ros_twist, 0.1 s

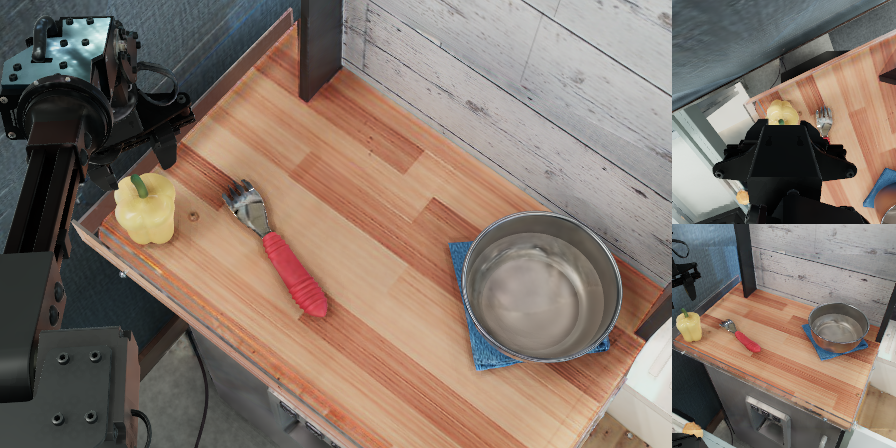R 234 216 105, 2 3 -100, 90 -43 0, 33. Camera 72 -102 771, 30 24 -92, 62 -78 0

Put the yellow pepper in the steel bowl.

twist: {linear: {x: 0.009, y: 0.004, z: -0.048}, angular: {x: 0.00, y: 0.00, z: 0.00}}
gripper: {position: 0.033}
